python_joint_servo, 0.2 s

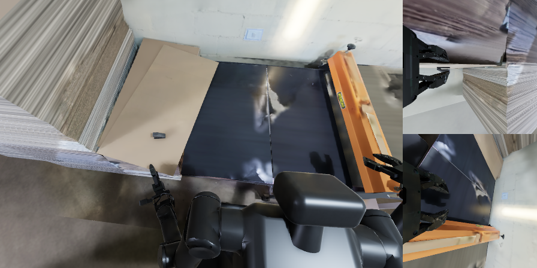R joints 9 -30 -51 -118 16 55 87, 365 -542 259, 71 26 -66, 35 -94 0, 54. L joints 25 12 24 -66 114 5 -44, 273 571 4, 87 50 0, 1 0 100, 31. Camera 22 236 1054, 43 4 -90, 10 -99 0
right.servo_j([0.158, -0.524, -0.886, -2.062, 0.279, 0.955, 1.520])
right.gripper.move(0.054)
left.servo_j([0.439, 0.206, 0.423, -1.158, 1.995, 0.095, -0.772])
left.gripper.move(0.031)

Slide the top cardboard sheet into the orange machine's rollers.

right.gripper.move(0.055)
left.servo_j([0.436, 0.205, 0.422, -1.160, 1.996, 0.093, -0.771])
left.gripper.move(0.030)
